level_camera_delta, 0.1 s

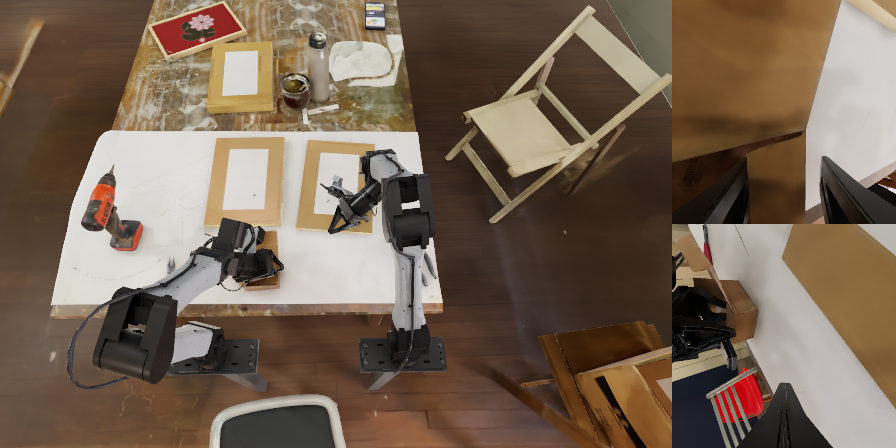R 6 934 480, -70 58 -42, 49 82 31, 0. L -153 961 375, 50 83 25, 85 -52 5, 47. Camera 1002, 1 88 47, 100 -2 0

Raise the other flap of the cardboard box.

L507480509505500499501
